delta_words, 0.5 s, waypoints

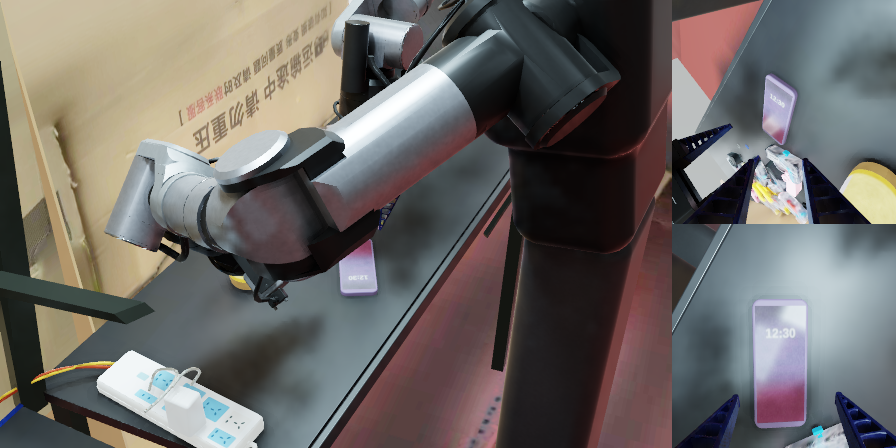R 30 836 1148, -6 95 -30, -99 -8 -6, 70. L -64 795 1017, 57 71 42, -72 68 -16, 36. Camera 919, 0 59 81, 100 0 0

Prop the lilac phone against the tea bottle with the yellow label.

R away 5 tipaway 3 cw 2 tipright 4 open 13 L left 6 down 4 tipaway 1 cw 3 tipleft 1 close 1
